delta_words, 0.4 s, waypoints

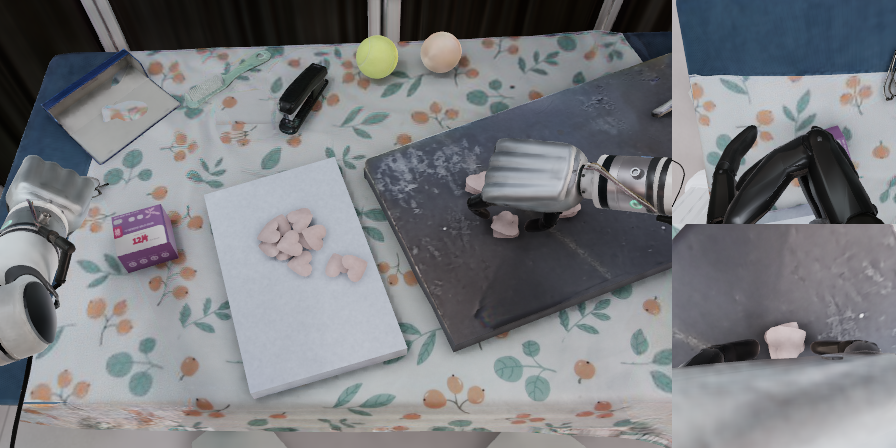R 168 691 403, -10 99 -9, -94 -6 33, 45, tips -14 92 126, -24 130 141, -27 82 85, -45 82 84, -55 84 62. L -387 635 366, -12 99 -13, 6 13 99, 52, tips 31 87 124, 48 130 135, 39 81 78, 58 80 75, 65 81 53. Camera 740, -6 86 51, 100 7 0

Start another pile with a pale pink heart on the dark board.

R left 26 up 34 near 5 tipaway 2 ccw 5 open 7t500500499i500499500m500500500r500500500l500500500 L left 1 tipaway 0 open 3t500500500i500500500
